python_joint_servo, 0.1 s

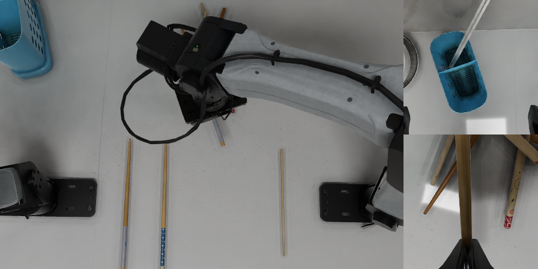R joints 62 110 83 -64 0 42, 163 -2 64, 0 -2 -100, 34 -94 2, 7. L joints 12 78 98 -84 6 12, 278 352 294, 45 -2 -89, -2 -100 1, 98. Camera -2 6 712, 18 1 -98, 2 -100 -1
right.servo_j([1.088, 1.912, 1.444, -1.124, 0.004, 0.739])
right.gripper.move(0.007)
left.servo_j([0.215, 1.360, 1.708, -1.467, 0.112, 0.209])
left.gripper.move(0.098)

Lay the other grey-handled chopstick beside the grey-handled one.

right.servo_j([1.206, 1.907, 1.494, -1.152, 0.000, 0.951])
right.gripper.move(0.003)
